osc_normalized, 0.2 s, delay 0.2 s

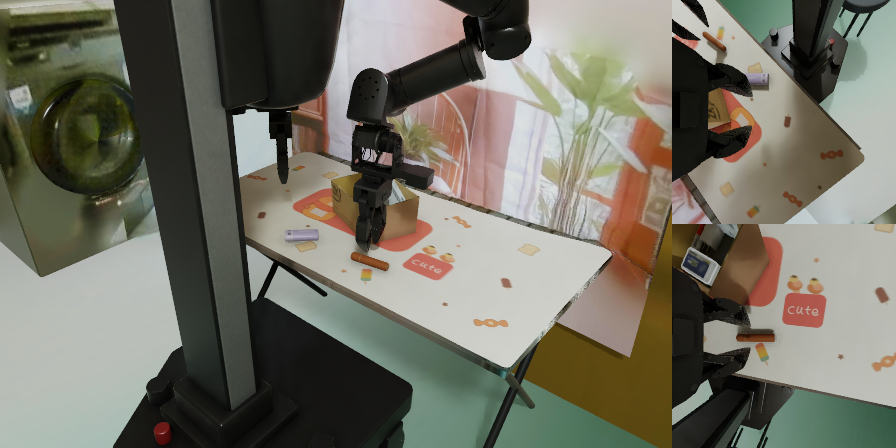R 149 -143 58, 0 1 -100, -99 -17 0, 41. L 173 162 130, 1 0 -100, 69 73 1, 57. Camera -644 -723 672, 66 57 -50, 65 -76 0

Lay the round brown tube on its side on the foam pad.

[-0.002, 0.003, -0.033, 0.000, 0.000, 0.000, 0.12, -0.027, 0.022, -0.005, 0.008, 0.006, -0.018, -0.23]
